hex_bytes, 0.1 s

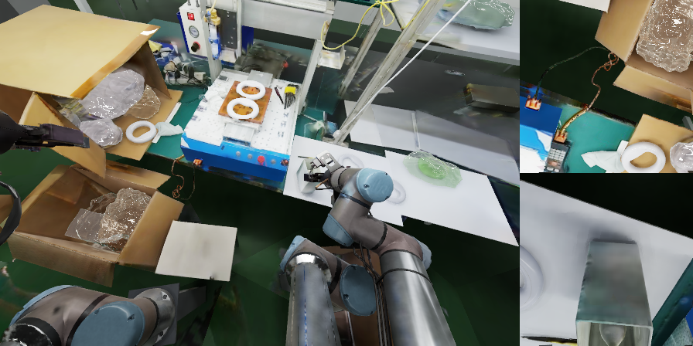R 280 603 345, -4 83 55, -100 0 -7, 87. L -396 336 245, -5 87 49, -99 2 -12, 88. Camera 760, 7 87 50, 100 -8 0

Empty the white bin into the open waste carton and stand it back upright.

8017FE83D7F47D1801008800800800800800800000
